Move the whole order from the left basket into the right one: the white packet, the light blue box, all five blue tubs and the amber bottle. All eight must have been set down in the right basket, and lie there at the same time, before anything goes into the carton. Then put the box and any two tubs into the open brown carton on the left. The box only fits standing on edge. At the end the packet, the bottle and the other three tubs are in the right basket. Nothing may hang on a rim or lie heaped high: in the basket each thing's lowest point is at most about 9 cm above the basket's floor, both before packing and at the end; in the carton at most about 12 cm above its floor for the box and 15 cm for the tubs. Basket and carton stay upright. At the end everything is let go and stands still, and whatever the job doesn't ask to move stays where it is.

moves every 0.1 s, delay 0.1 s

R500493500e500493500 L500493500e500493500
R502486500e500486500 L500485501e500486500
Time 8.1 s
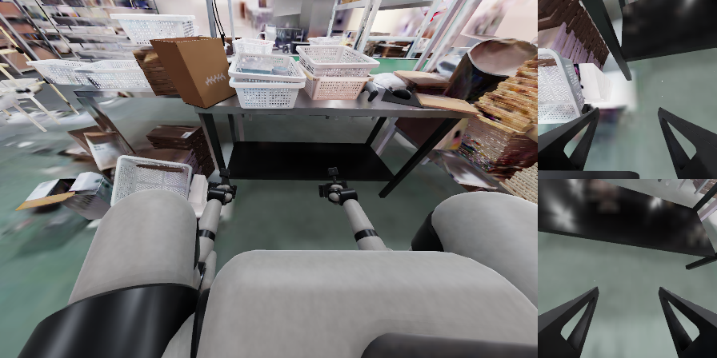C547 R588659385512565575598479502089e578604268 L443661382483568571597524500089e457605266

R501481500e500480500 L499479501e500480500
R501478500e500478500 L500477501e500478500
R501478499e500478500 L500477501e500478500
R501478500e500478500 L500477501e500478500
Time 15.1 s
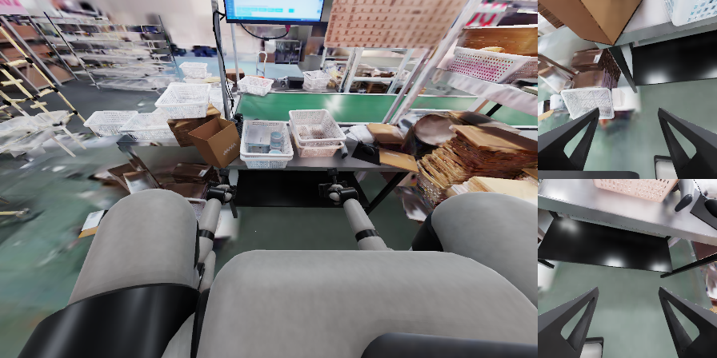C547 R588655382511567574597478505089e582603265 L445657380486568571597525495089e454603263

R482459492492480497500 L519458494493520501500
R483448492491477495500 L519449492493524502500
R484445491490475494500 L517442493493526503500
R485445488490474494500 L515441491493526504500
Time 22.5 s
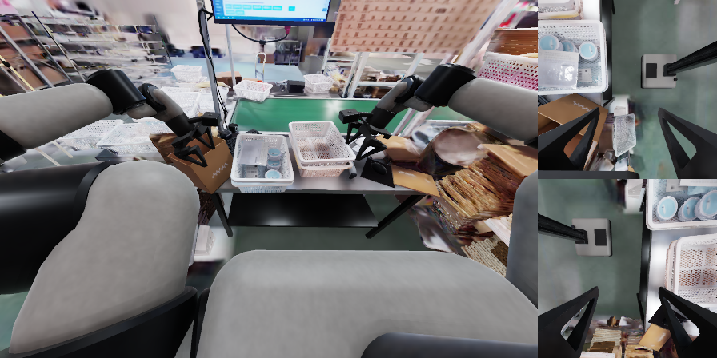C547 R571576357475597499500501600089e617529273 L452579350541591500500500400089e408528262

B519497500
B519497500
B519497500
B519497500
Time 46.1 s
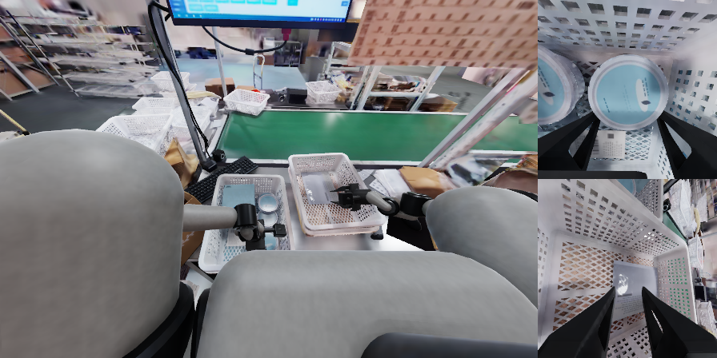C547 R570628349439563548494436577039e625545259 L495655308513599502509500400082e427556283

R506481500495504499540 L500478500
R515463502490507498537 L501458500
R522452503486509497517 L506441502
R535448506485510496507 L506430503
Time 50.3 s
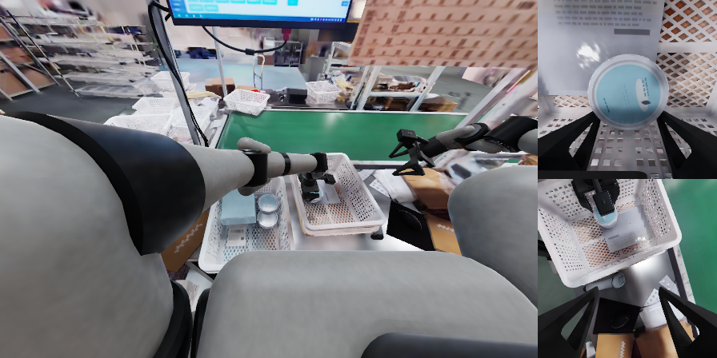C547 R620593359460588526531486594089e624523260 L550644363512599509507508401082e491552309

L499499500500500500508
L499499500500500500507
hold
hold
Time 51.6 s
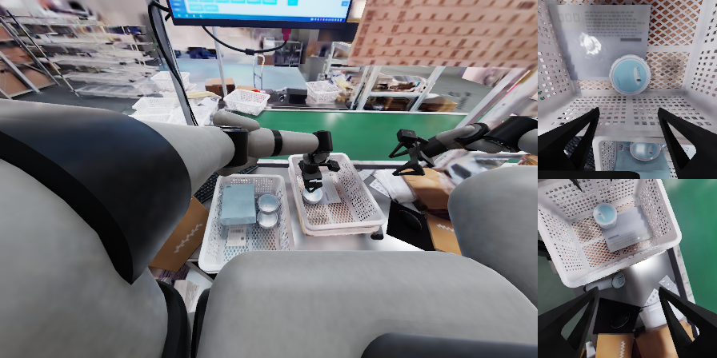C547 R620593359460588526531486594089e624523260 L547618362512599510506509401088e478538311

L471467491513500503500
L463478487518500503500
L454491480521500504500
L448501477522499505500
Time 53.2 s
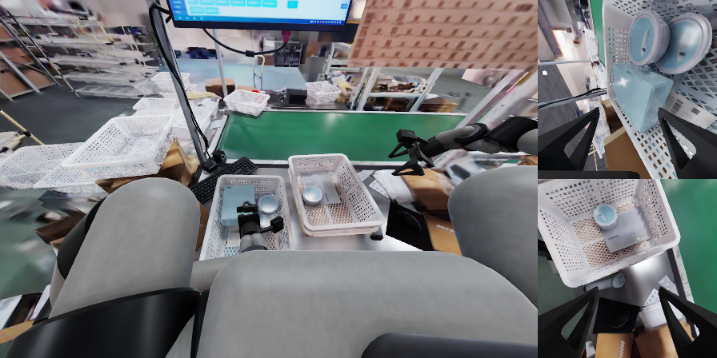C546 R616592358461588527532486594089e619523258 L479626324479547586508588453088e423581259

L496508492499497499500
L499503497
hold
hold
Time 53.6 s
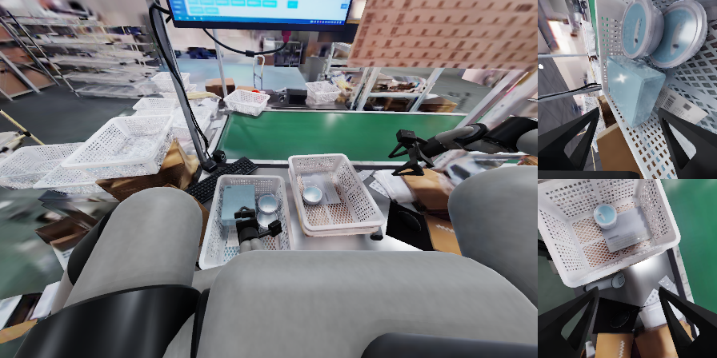C546 R616593358461588526532486594089e619523258 L478628323477547585509588454088e425585254

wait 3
L501506504
L502513508500499500500
L503524513500497500500
L505532514498497499500
L504528515499497499500
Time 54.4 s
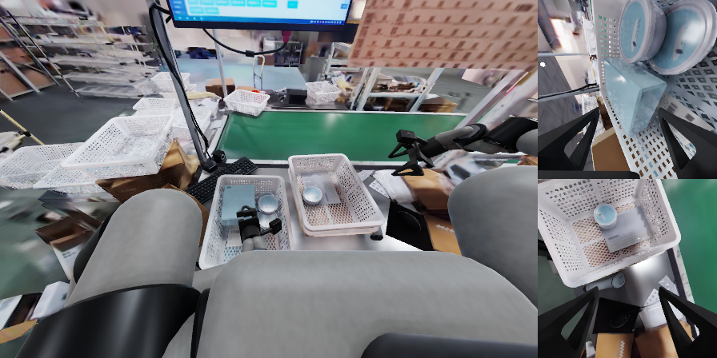C546 R616593358461588526532486594089e619523258 L479635328475546585511589456088e428589253

L501521516500497499500e518518487
L497512518502498498500e514515484
L495506516502498497500
L494502515503499499500
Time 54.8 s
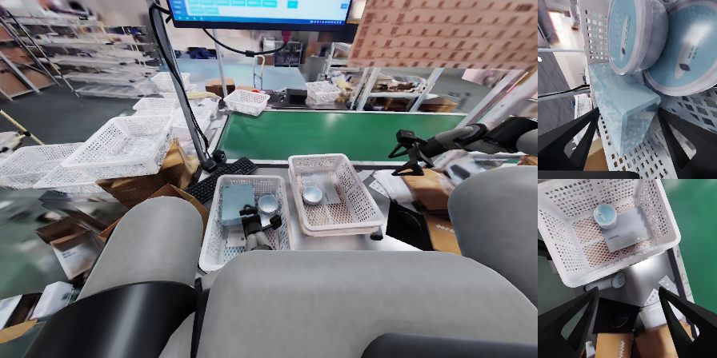C546 R616593358461588526532486594089e619523258 L478641335473545585515589458088e434595250

L496498516503499499500
L496497516503499499500e508507493
L495495517503499499500e509508491
L496496514502499500500
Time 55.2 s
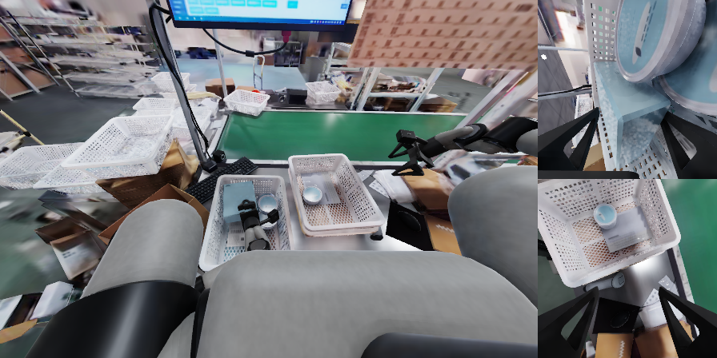C546 R616593358461588526532486594089e619523258 L476639342473541587517591463089e435597249

L498498512502500500500
L498498509
L498498504e504502497
L499499502e504502496
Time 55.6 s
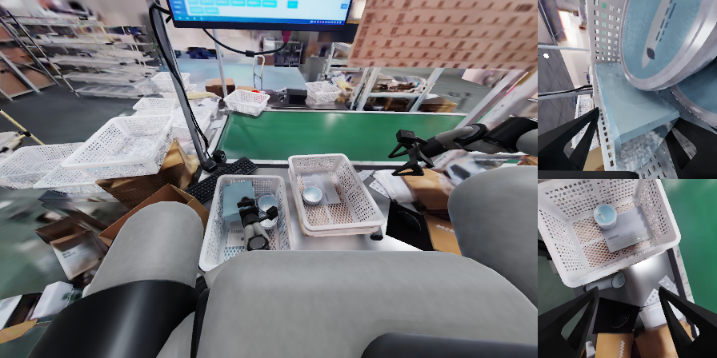C546 R616593358461588526532486594089e619523258 L476640345474539588517592464089e437598248

L499498502
hold
L499499501
hold
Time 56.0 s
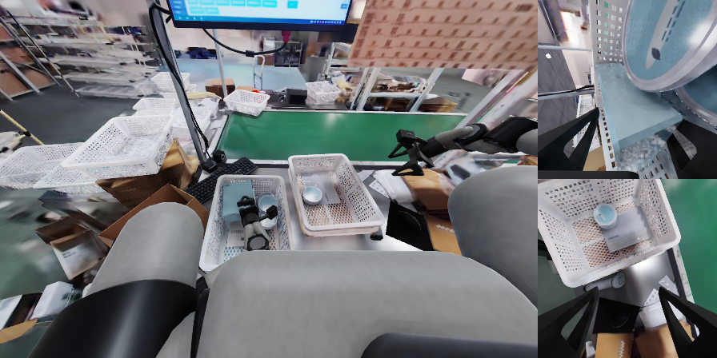C546 R616593358461588526532486594089e619523258 L476639345474539588517592464089e437599247

hold
L500498501
L500498501
L500498501
L500498500
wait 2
L500498500500500500460
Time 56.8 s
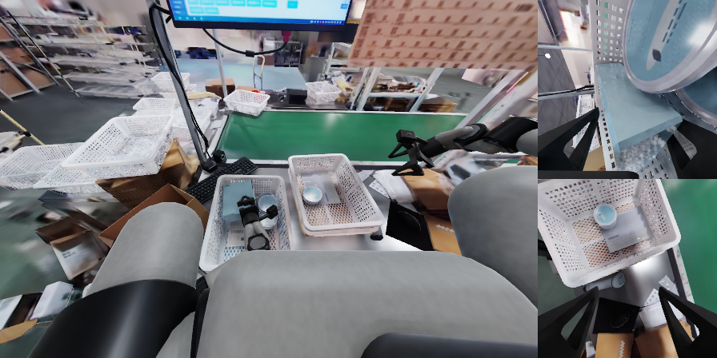C546 R616593358461588526532486594089e619523258 L476639345474539588517592464089e438599247

L500498500500500500460
L500500500499500500460
L500504498498500499460
L501504498498500499460
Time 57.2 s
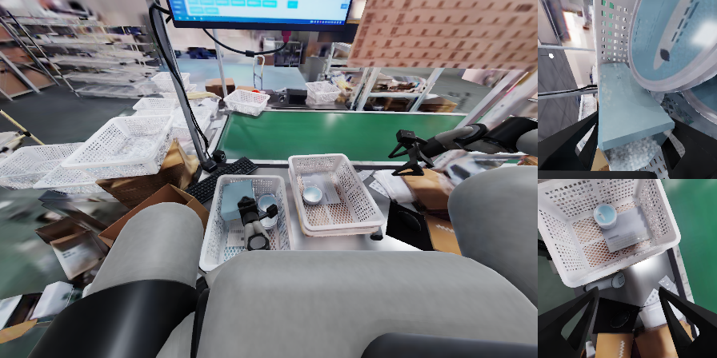C546 R616593358461588526532486594089e619523258 L476638346473537589516593466073e438599247

L500504498498500499460
L500498497500499499490
L500494495502499498490
L500490493504499498490
L500490492504500498460
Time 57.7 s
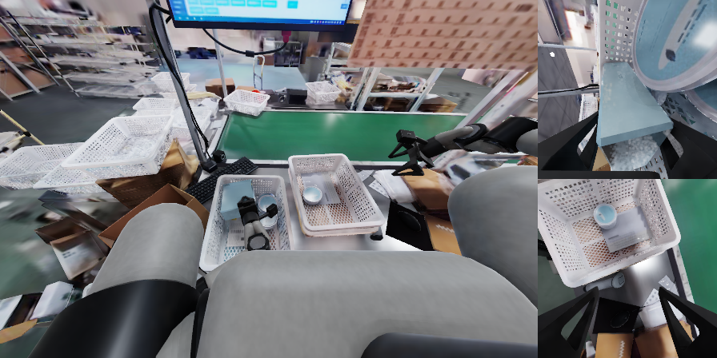C546 R616593358461588526532486594089e619523258 L476635345472535590518593469066e438599245

L501490491503500499460e504503481
L502490491503500499460e507503479
L506488490505501499460
L507480493509501499460
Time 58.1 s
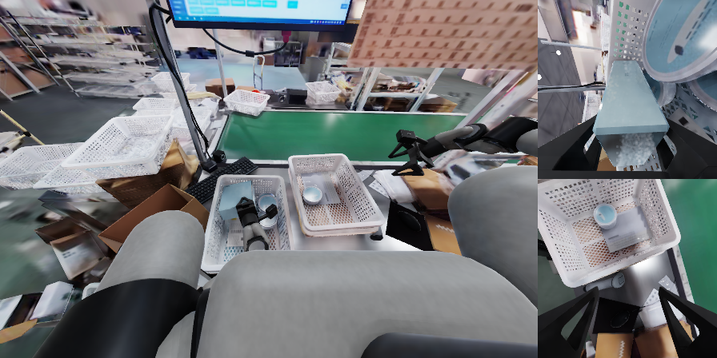C546 R616593358461588526532486594089e619523258 L476633342473532591520594472060e439600239

L513463492516503500460
L518445491522505501490
L526439501522510499490e504500485
L531444509518514497490e504500491
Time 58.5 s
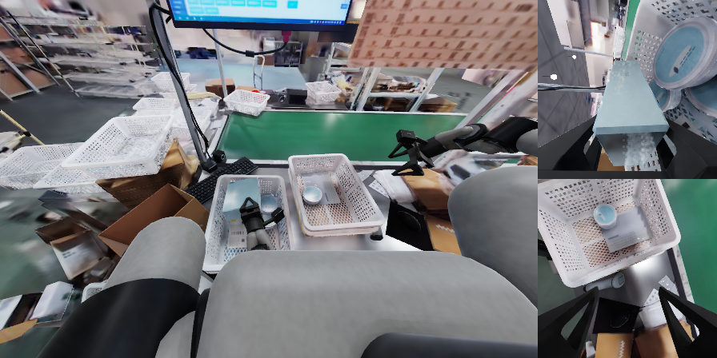C546 R616593358461588526532486594089e619523258 L485620338483514598520598490060e440600236

L539453521511518495490
L545456530507523494490
L548451537507526493490
L547448537507525492490
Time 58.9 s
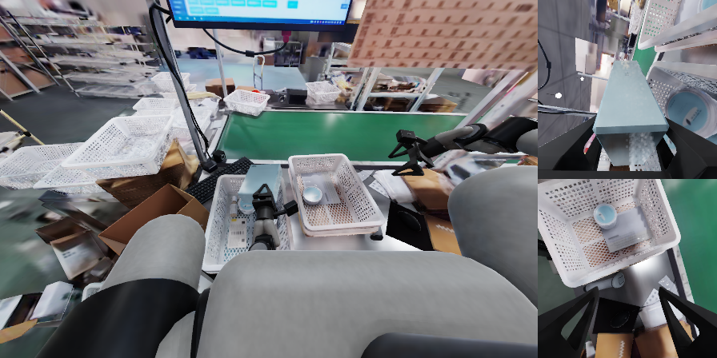C546 R616593358461588526532486594089e619523258 L504608347515509598526596487060e439600241

L547454530503524491490
L547459523499524490490
L545468512493522490490
L542471505490519490490
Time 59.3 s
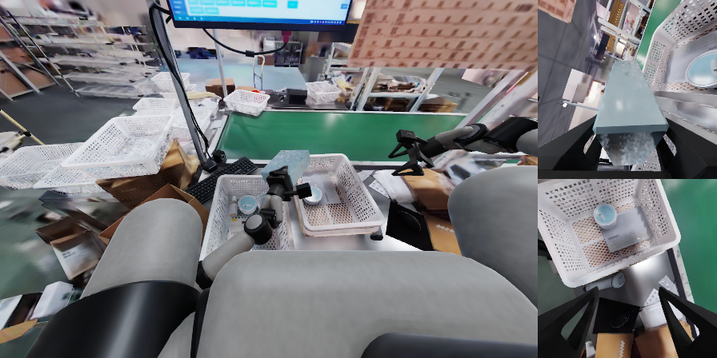C546 R616593358461588526532486594089e619523258 L523599356549512586532589469060e438598253

L540473496488518489490
L538473492486517489490
L535476489485515489490e506496520
L533477487484513489490e508496520
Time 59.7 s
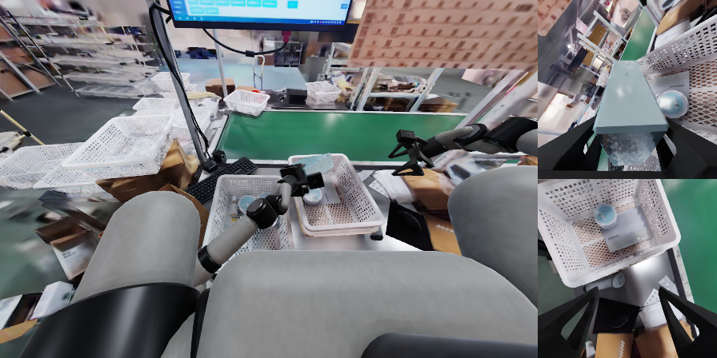C546 R616593358461588526532486594089e619523258 L539596352570525567532572439060e441598260

L532480484483513491490
L533482481481514491490
L533482481481513490490
L533482482482513489490
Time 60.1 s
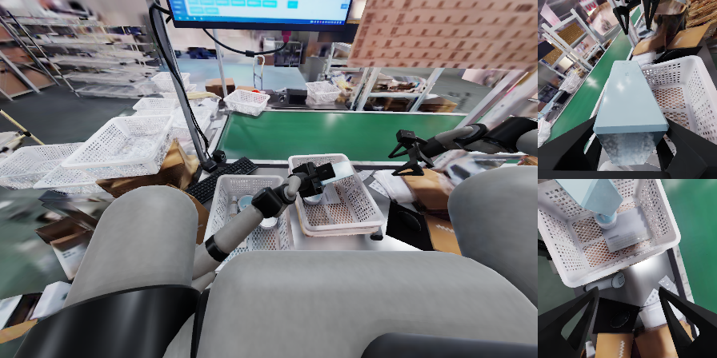C546 R616593358461588526532486594089e619523258 L551595343584534542525545414060e446599265

L531485484482512490490
L529487485482512491490e518499517
L525485488485510493490e515497517
L521485490489508494490
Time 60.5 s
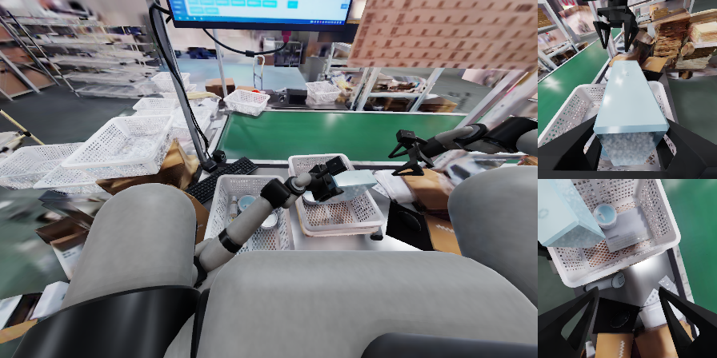C546 R616593358461588526532486594089e619523258 L563595336592534517513515402060e453600269

L516486494493506494490
L511488496495504496490
L505490499498501498490
L503489500
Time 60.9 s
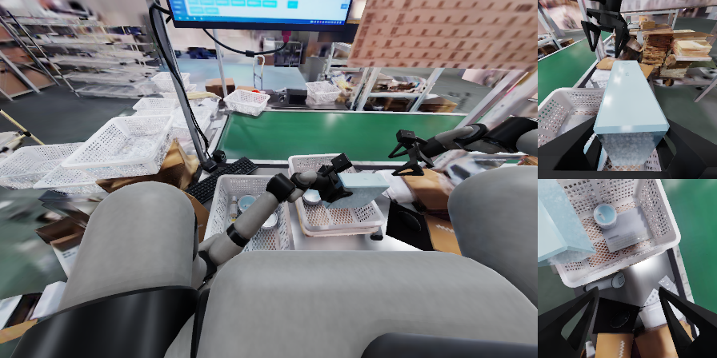C546 R616593358461588526532486594089e619523258 L567595333594532509508505400060e457601271

L502488500502501498490
L502489500502501498490
L502489501502500498490
L502489501502500498490
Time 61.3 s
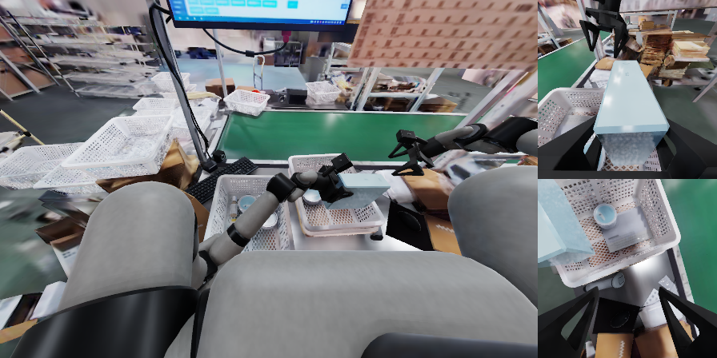C546 R616593358461588526532486594089e619523258 L567595333594532508507505400060e457601272

L501490501
L501491501
L501493501
L500496501
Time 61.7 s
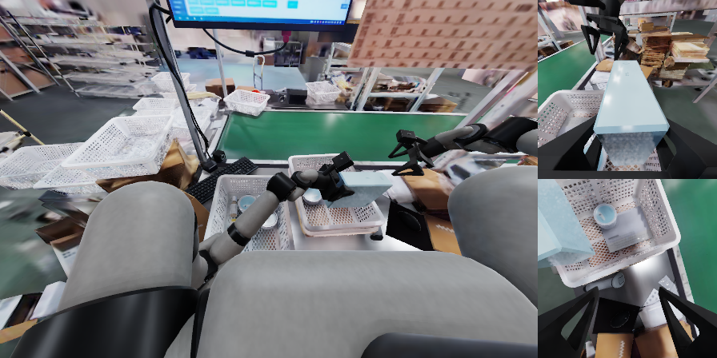C546 R616593358461588526532486594089e619523258 L568593333595531508507506400060e458601272

L500497500
hold
hold
hold
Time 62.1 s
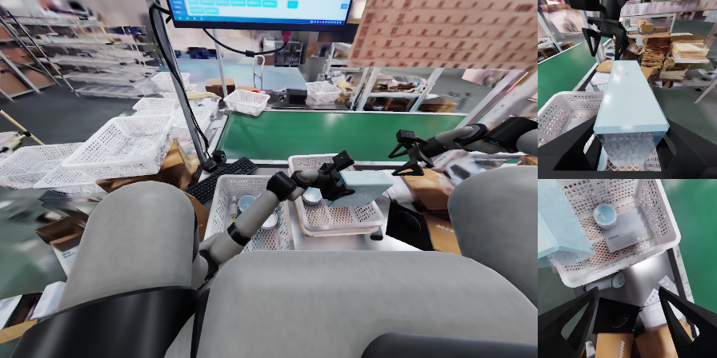C546 R616593358461588526532486594089e619523258 L567592333595530508507506400060e458601272

hold
L500508501
L499516502500500502490
L498536505499499504490
L498550507499499505490
L500554505499499504490
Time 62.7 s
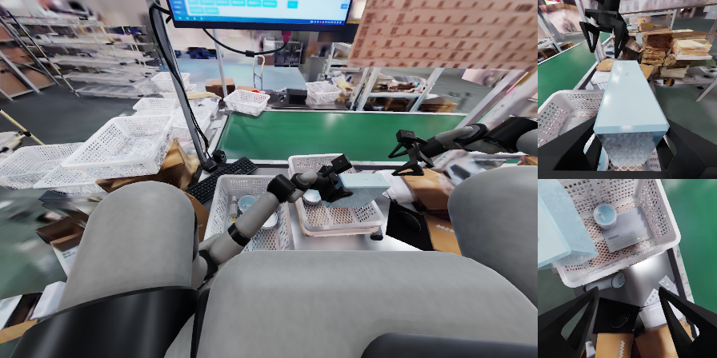C546 R616593358461588526532486594089e619523258 L568601335594532508506508401060e458601271

L501552501498499503490
L503541499
L505533499
L504522499
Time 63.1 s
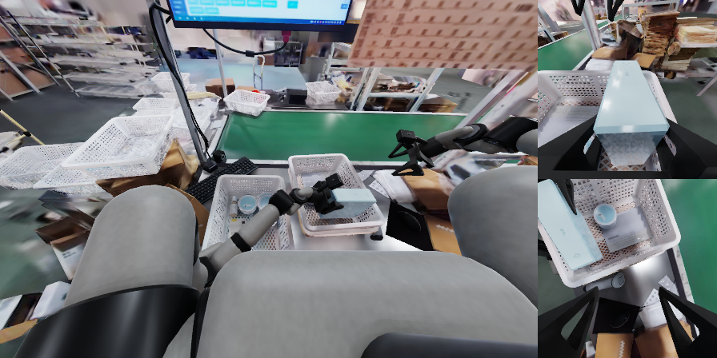C546 R616593358461588526532486594089e619523258 L569619335593535508506506400060e458603268

L503517500
L501516500
L500517500
L499511501
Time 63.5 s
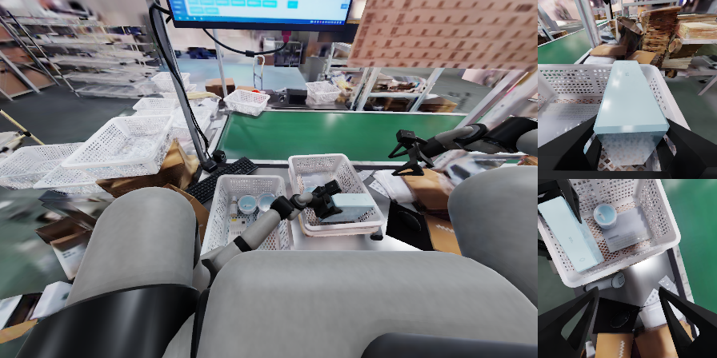C546 R616593358461588526532486594089e619523258 L570624334594534508506507400060e460603267

L499507501
L499506500
L499506500
L498507500
L498505500
L498504501
L498503501
hold
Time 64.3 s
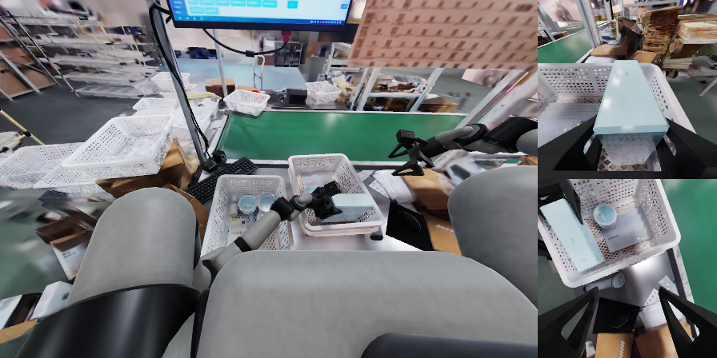C546 R616593358461588526532486594089e619523258 L570625335594534509507507400060e460603267

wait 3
L500500500500500501518
L500499499500500500518
L501499498500501500517
L501500498
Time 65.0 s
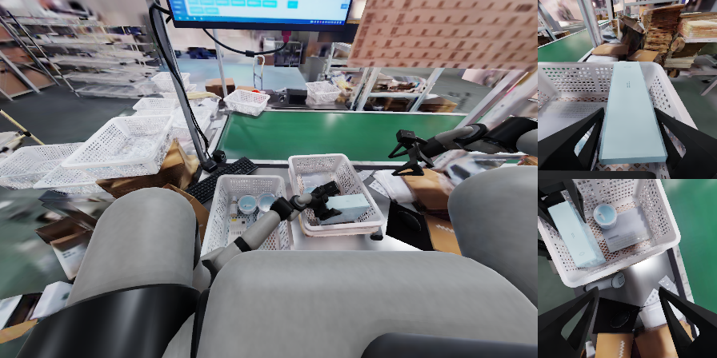C546 R616593358461588526532486594089e619523258 L569625336593534509507508401076e460603267

L501499498
L501500498
hold
hold
hold
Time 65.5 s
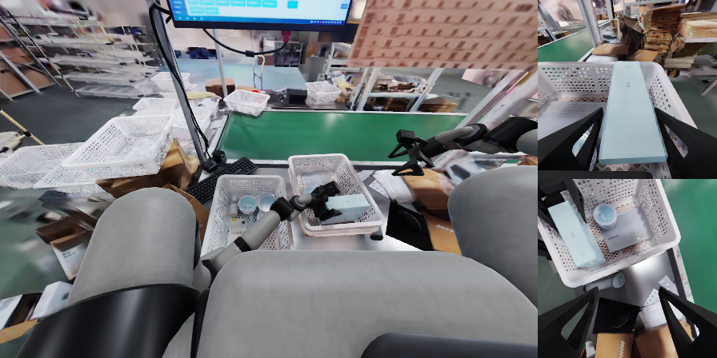C546 R616593358461588526532486594089e619523258 L569625336593534509507507401077e460603267

L498489499
L496481498
L491468498
L487461499500500501500
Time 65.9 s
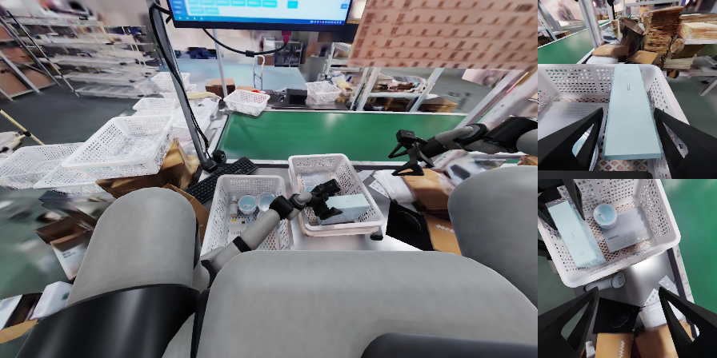C546 R616593358461588526532486594089e619523258 L568620335593534509508507401077e458603267

L475464501499499506500
L465470501498499509500
L449477504497497514500
L441480503496497518500
